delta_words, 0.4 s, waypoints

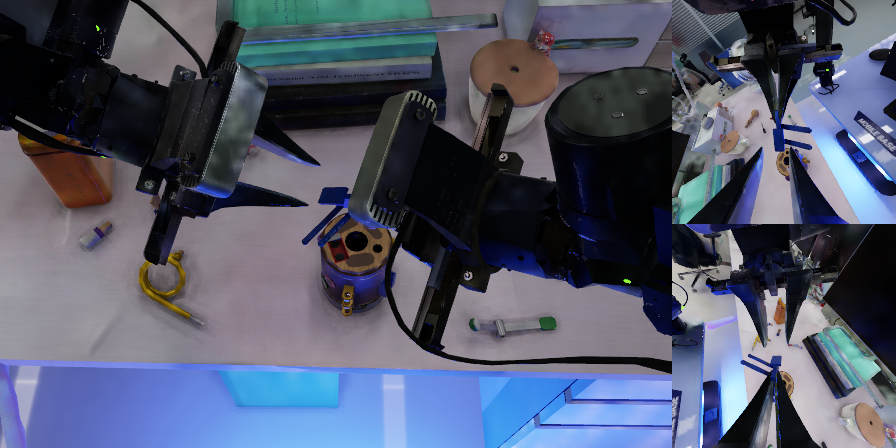R 22 398 233, -76 48 43, 33 -28 90, 4. L -31 397 253, 89 44 -11, -29 37 -88, 23. Camera 682, -1 88 48, 100 1 0

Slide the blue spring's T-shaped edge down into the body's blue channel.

R right 11 down 35 away 12 tipnear 11 cw 6 tipright 10 close 3 L left 36 down 55 near 13 tipnear 6 ccw 21 tipleft 5 open 20
